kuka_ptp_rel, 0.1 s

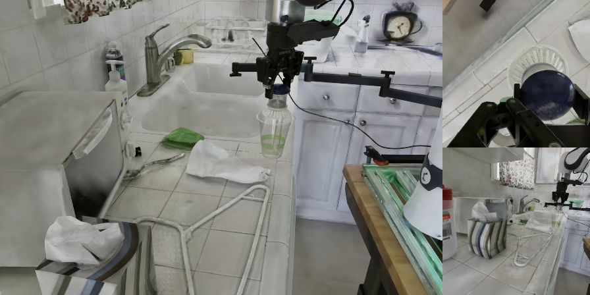R joints -20 -19 -16 -150 -6 132 18, 333 -238 374, 1 -1 -100, 76 65 1, 59. Camera 453 636 673, 2 -89 -46, -100 -2 0

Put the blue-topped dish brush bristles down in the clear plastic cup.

PTP_REL {A1 0.06, A2 0.66, A3 -0.07, A4 -0.34, A5 0.12, A6 0.98, A7 -0.06}
GRIP(19.2)
